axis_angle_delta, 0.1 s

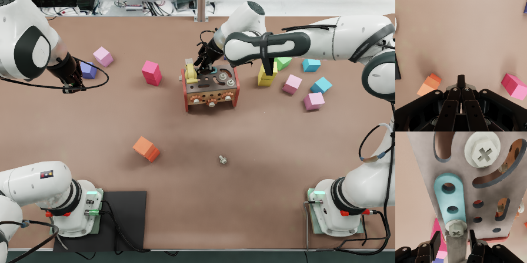R 521 32 181, -6 54 -84, -100 -7 3, 46. L 330 422 341, 0 0 -100, 100 1 0, 1. Camera -87 27 1040, 35 0 -94, 0 -100 0

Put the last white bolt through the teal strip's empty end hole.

right position: -2.4 -3.5 2.9; rotation: -0.12 -0.73 0.68 8.2; gripper: 4.6
left position: 0.0 0.0 0.0; rotation: -0.61 0.79 -0.04 0.1; gripper: 0.0
